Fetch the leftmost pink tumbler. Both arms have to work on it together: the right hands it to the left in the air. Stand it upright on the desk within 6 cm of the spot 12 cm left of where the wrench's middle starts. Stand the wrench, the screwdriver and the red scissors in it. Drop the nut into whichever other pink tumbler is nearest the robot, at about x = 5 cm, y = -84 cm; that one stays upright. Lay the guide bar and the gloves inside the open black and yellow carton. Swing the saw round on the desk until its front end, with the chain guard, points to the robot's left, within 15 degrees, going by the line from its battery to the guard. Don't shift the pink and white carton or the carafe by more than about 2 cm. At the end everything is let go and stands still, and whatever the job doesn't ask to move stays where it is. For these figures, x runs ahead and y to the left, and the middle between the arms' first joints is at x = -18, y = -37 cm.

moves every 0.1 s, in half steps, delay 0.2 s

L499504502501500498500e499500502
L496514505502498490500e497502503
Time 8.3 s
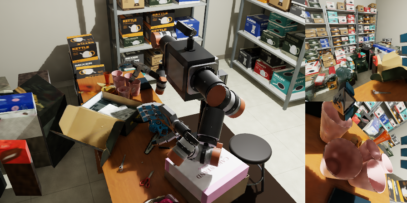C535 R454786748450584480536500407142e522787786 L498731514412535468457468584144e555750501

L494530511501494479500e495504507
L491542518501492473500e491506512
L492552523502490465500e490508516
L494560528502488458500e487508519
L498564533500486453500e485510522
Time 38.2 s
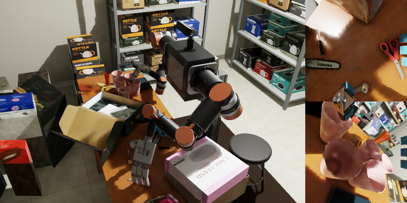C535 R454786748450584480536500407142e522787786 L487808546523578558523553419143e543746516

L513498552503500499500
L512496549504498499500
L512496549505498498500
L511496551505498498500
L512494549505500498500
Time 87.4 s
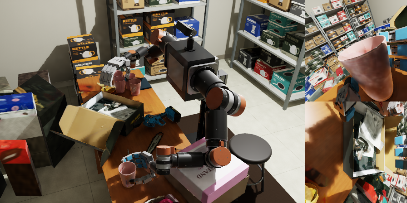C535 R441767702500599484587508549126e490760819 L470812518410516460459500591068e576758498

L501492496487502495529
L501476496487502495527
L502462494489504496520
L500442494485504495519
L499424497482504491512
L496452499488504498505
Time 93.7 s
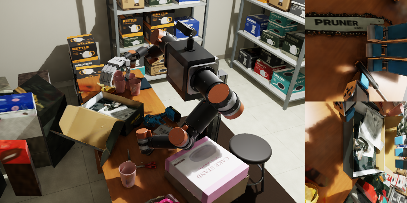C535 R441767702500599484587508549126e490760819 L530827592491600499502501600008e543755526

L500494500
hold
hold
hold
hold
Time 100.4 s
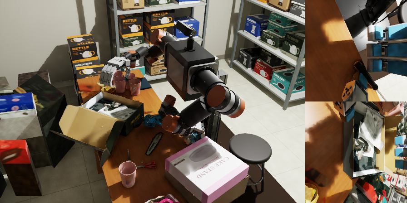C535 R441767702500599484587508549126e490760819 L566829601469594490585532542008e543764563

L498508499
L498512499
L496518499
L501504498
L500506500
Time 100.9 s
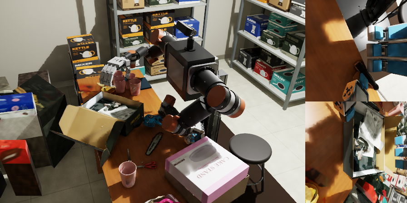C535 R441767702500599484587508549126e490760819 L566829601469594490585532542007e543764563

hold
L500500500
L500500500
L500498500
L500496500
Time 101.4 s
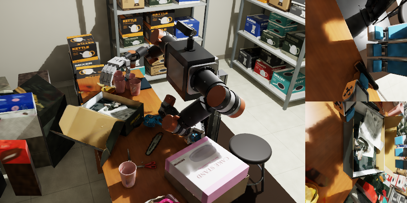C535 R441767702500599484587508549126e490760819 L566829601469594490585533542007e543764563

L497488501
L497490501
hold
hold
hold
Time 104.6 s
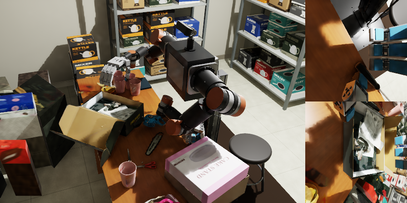C535 R441767702500599484587508549126e490760819 L566828600476597494590524536015e549769571

Le491494495
L500502500
hold
Le491494495
Le489492494
Le489492494
Le489492494
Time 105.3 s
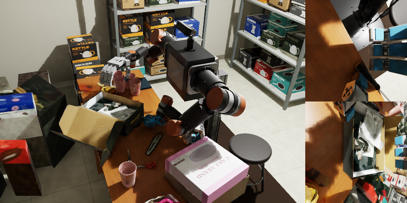C535 R441767702500599484587508549126e490760819 L566829600477597494590524536015e550769571

L500502500
L500504500
Le491494495
Le489492494
Le488492493
Le488492493
hold
L500502500
Le491494495
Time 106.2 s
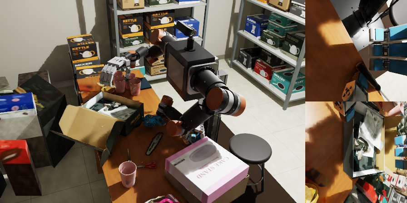C535 R441767702500599484587508549126e490760819 L566829600476597494590524536015e551770571

Le489492494
Le489492494
Le489492494
hold
L498502499
hold
Le491494495
Le491494495
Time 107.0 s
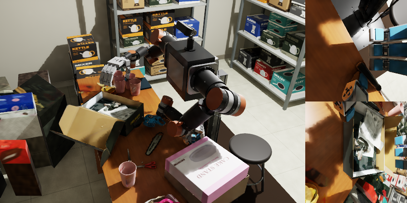C535 R441767702500599484587508549126e490760819 L566829600476597494590524536015e551770572

Le491494495
hold
L499502502
hold
Le493494495
Le491494495
Le491494495
L500500500500500500493
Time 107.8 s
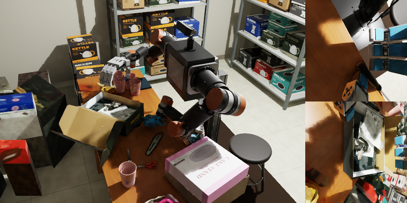C535 R441767702500599484587508549126e490760819 L565830600476597493590525536015e552771572

L502500501500500500493
hold
Le495496496
hold
hold
hold
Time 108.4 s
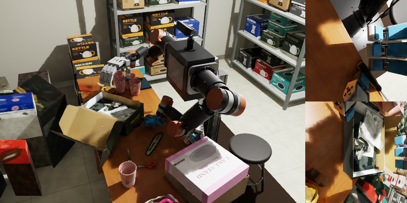C535 R441767702500599484587508549126e490760819 L566830601476597494590524536008e551770572

hold
L500498500
L498496499
L498494499
L498494499e479484488
Le481484489
L497498497
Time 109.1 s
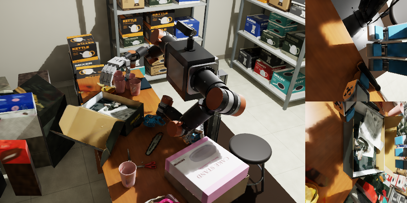C535 R441767702500599484587508549126e490760819 L566829601476597494590524536008e551770571

hold
hold
L476472489502496505500
L453446478505492510500
L438456467508484518500
L428468459513478524500e450448392
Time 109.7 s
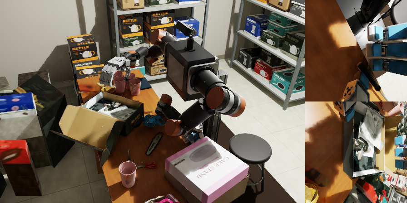C535 R441767702500599484587508549126e490760819 L562824599474596494589526538008e546767566

L425472455513478524500e451436389
L419472447507478526500
L423472455511476528500
L425472455512476526500
L427470456510476525500e501456422
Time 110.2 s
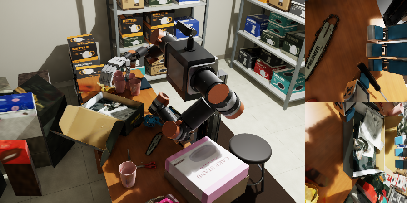C535 R441767702500599484587508549126e490760819 L542815588454589497571539558008e538756541

L427468456510476525500e506456426
L425466454508476524500
L428466457508476524500
L428466457507476526500
L428464457506474525500
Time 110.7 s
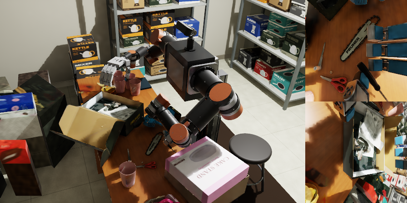C535 R441767702500599484587508549126e490760819 L521807576435575493545546576008e540747521

L430462458506474524500
L432460460506476524500
L432460458504476525500
L434460454504476523500
L437460451503476520500
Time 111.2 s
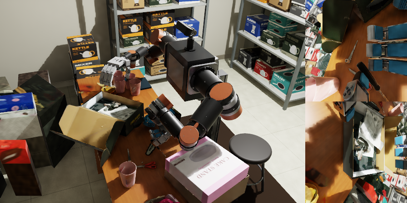C535 R441767702500599484587508549126e490760819 L501796565421558479513548587008e545741510

L438460450503476520500
L439460450503478520500
L441460446501478520500
L441462445501478520500
L441462445502480518500
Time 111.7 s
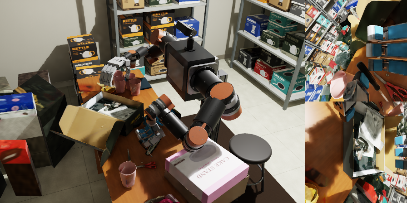C535 R441767702500599484587508549126e490760819 L483785552418542462483545588008e550736503

L443462445502480518500
L444462443502478518500
L444464443502480518500
L444462443502480518500e497506503
L446466444503480516500e493510508
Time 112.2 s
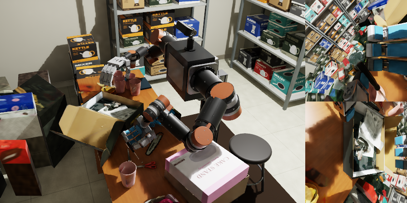C535 R441767702500599484587508549126e490760819 L467775536421528446458538582008e551734500

L445470448505480517500
L466500466502486511500
L487528484501494504500
L496520494
L500504500
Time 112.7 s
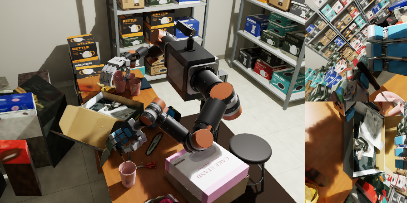C535 R441767702500599484587508549126e490760819 L454770523427519434440530575008e551736501

hold
hold
L503532503
L508564503
L512574502
L511574504
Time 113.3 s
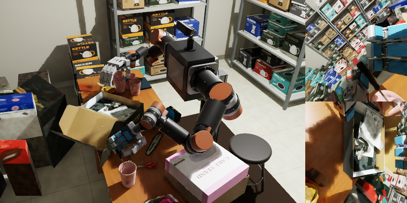C535 R441767702500599484587508549126e490760819 L454776523427518434440529574008e552740501

L509568503
L510564502
L510548502e514508497
L508536503e510502495
L502518501500500500512
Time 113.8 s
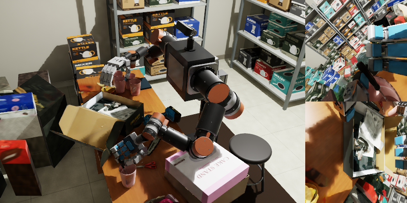C535 R441767702500599484587508549126e490760819 L456794523427519434440529574008e557748502

L502504501500500500512
L500500500500500500505
hold
hold
hold
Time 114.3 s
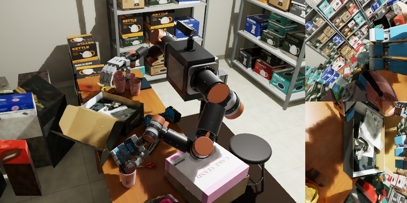C535 R441767702500599484587508549126e490760819 L457797523427519434440530574017e558748502

L500498500500500500514
L500496500500500500514
L500484500500500500505
L500470500
L499454504
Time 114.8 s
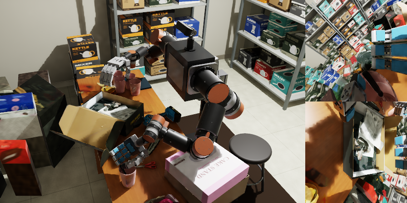C535 R441767702500599484587508549126e490760819 L457796524427519434440530574029e558748502

L497444508
L496466505e493474491
L497492501e498484493
hold
hold
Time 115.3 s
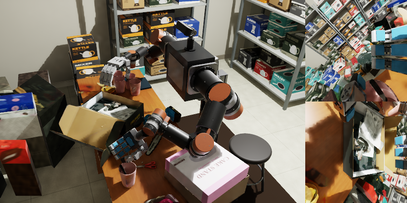C535 R441767702500599484587508549126e490760819 L457787525427519434440529574029e556743500

hold
L496472528510488497500
L493446559520474497500
L486446567524468498508
L485458565529464498508
L484462567529464498509
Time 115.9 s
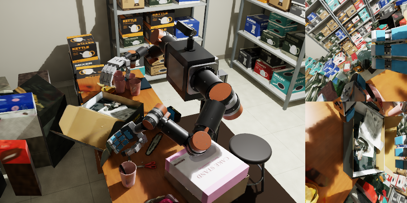C535 R441767702500599484587508549126e490760819 L456780533439528426430524567031e552741503

L486464563529464496506
L491468559527462495507
L499474549525460496506
L506480543523460496507
L512488536519458494505e479506535
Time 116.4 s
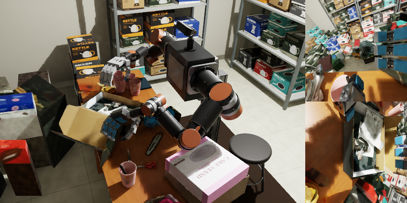C535 R441767702500599484587508549126e490760819 L453771549472553420409512540044e543743514

L518494528517456494506e484506532
L522498521515456493505
L527504518515456493506
L532506516514456492505
L537512509512456490506e492496516
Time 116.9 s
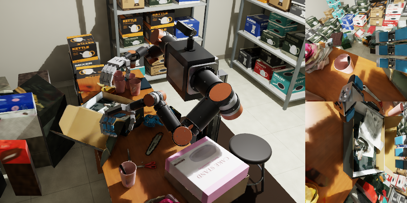C535 R441767702500599484587508549126e490760819 L458769556511568428401515499053e538746524

L538514506512456490505e493486502
L542516496510456491506
L544518497510454491500
L546524498510454491506e498488495
L549526494509454493505e499468468
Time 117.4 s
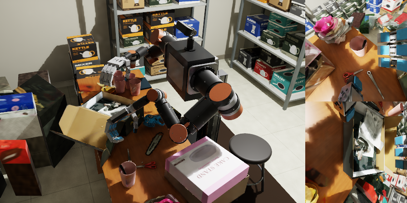C535 R441767702500599484587508549126e490760819 L470772558546574451413526458061e536746528

L550528486503454497506
L551534489503452499505
L555544490499454504508e501456468
L555550488494454511507
L555558484483458517509
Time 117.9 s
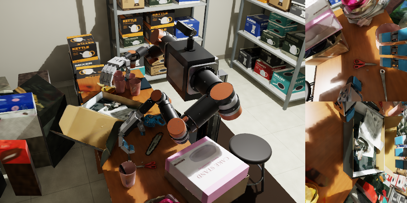C535 R441767702500599484587508549126e490760819 L484782557565575486444534425070e536741524

L552566491479464522507e477468521
L548564486472472524500
L542566490469474527500
L540572495471474528500
L540574495473474528500
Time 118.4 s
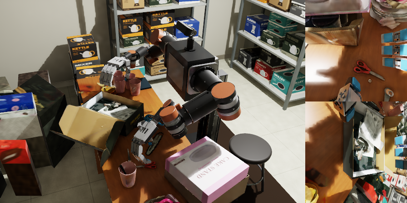C535 R441767702500599484587508549126e490760819 L497799554550587495473511404080e533736529

L535580498479478522500
L527580497484482515500
L511538498489492507500
L506508502
hold
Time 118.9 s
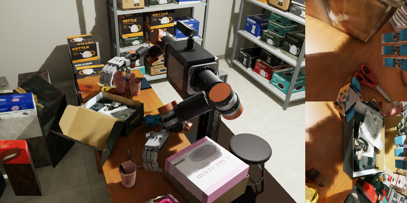C535 R441767702500599484587508549126e490760819 L506818552532594486495487401080e531747550

hold
L500508500
L502516501
L501518503
L501518503
L499516497500500500489
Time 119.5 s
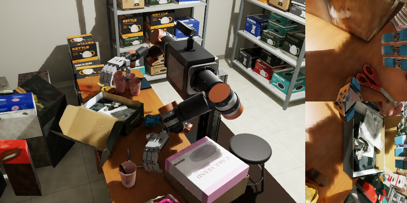C535 R441767702500599484587508549126e490760819 L506821552532594486495487401080e531749552

L494512493500500500489
L498506495
hold
hold
hold
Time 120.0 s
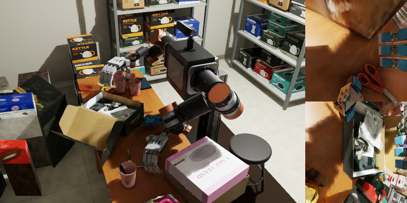C535 R441767702500599484587508549126e490760819 L506824552532594486495487401068e532751553

L498500499
L500502500
hold
hold
hold
hold
L500502500
L500504500
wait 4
L499504502
L499504502
L500504500
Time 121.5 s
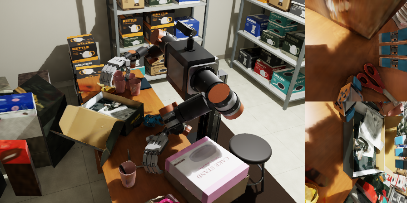C535 R441767702500599484587508549126e490760819 L505824551532594485495486401067e532751553

L500504500
L500504500
L499504502
L499504502
L500504500
L502504501
L501504503
L499504502
L500504500
L500504500
L500504500
L500504500
L498504499500500500492
L497502497500500500492
L496504494500500500491
L493506491500500500494
L498500495
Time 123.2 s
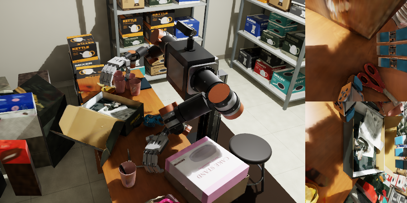C535 R441767702500599484587508549126e490760819 L505824551532594485495486401058e532751552

L500502500
L500502500500500500487
L500500500500500500487
hold
hold
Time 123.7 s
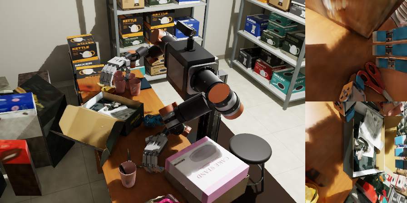C535 R441767702500599484587508549126e490760819 L504825550532594485495486401040e532751552

hold
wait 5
L500494500
L500488500
L500480500
L500476500
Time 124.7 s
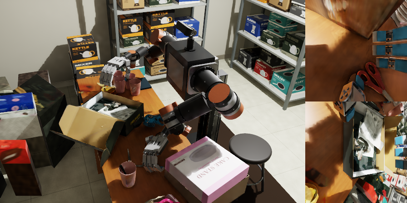C535 R441767702500599484587508549126e490760819 L505824551532594486495486401041e532750552

L498478499
L498488499e492484499
Le495490502
hold
hold
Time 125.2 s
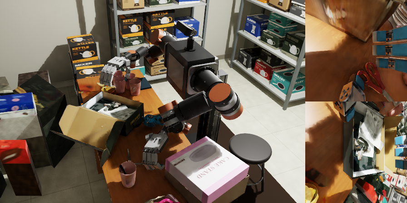C535 R441767702500599484587508549126e490760819 L505819550532594486495486401041e530746551

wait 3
L499476504500504487500
L497452508500510472500
L489452507499512468500
L488462509500512466500
L490464511499512463500e491458490
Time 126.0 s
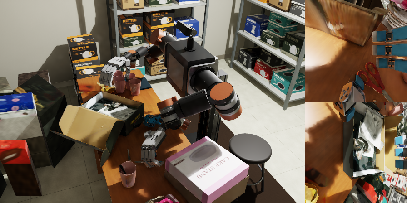C535 R441767702500599484587508549126e490760819 L505813551545588483488487402041e527739550

L487464512499514463500e495468490
L490470511500512464500
L490468509500512464500
L489466507498514465500
L488466504498516465500e500492500
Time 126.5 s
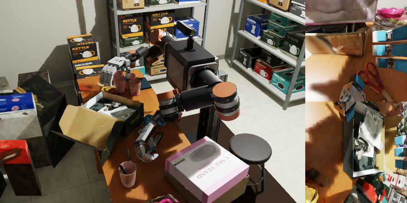C535 R441767702500599484587508549126e490760819 L503804554572564474471494405040e525727549

L491470501496516464500e502510494
L493472502497516467500
L492472497497518467500
L492470493495520466500
L493470491495520468500
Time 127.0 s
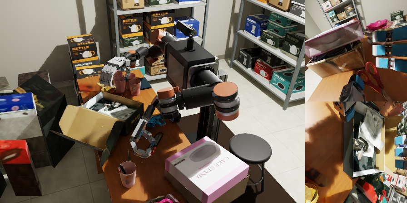C535 R441767702500599484587508549126e490760819 L501795554584534458454504411041e524723549

L493472491495520468500
L494472487493522468500
L495472485495524468500
L494472483494524470500
L493472478494524470500
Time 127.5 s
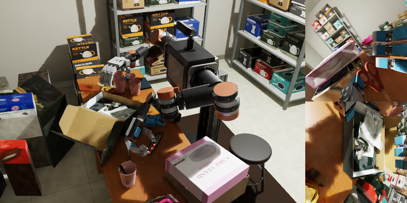C535 R441767702500599484587508549126e490760819 L499787551578502438438516423041e524723550

L489470477493526472500
L487470476491526473500
L479466471488528474500
L472462466487530478500
L457460461486530486500
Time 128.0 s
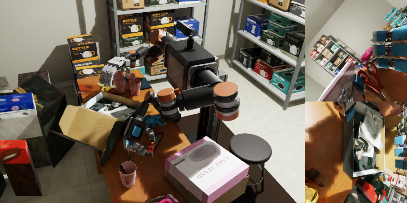C535 R441767702500599484587508549126e490760819 L495778544556476421427530439041e525724547

L439458457483532494500
L430462458482528508500
L426466458484526520500
L424468457484526520500e509504465
L424472457484524520500
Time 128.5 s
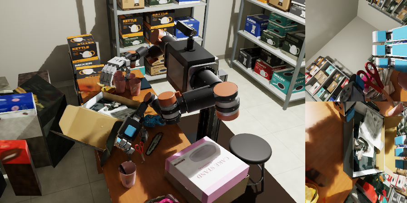C535 R441767702500599484587508549126e490760819 L479766533529460413412525459041e526724541

L447498470490516516500
L470520483493510508500
L486514493497504503500
L499504497
hold
